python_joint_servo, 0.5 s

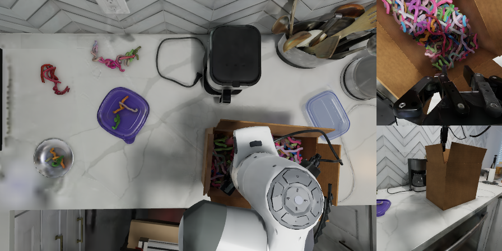R joints 1 -14 -1 -106 0 94 -60, 491 9 311, 3 -1 -100, -87 49 -3, 35. Camera 542 154 967, 3 -2 -100, 15 -99 3
arm.servo_j([0.023, -0.240, -0.011, -1.846, 0.007, 1.642, -1.046])
arm.gripper.move(0.035)

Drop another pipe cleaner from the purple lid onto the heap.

arm.servo_j([0.085, 0.002, 0.081, -1.405, 0.018, 1.418, -0.914])
arm.gripper.move(0.055)
